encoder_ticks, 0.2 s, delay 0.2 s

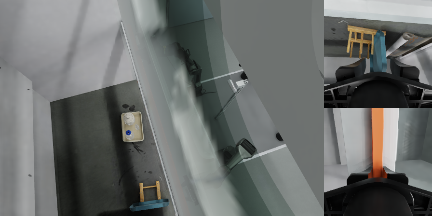R joints -1 102 -152 0 45 90, 430 -304 566, 98 -2 19, -19 1 98, 17. L joints 23 88 -70 -34 29 41, 434 408 157, 81 4 -58, -5 100 -1, 53. Camera 522 328 1325, -13 -37 -92, -94 33 0
2042,3210,320,2047,2564,3073,17,2304,3052,1254,1664,2380,2514,53

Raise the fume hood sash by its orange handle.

2040,3190,338,2047,2499,3080,13,2341,3150,1107,1589,2438,2581,52
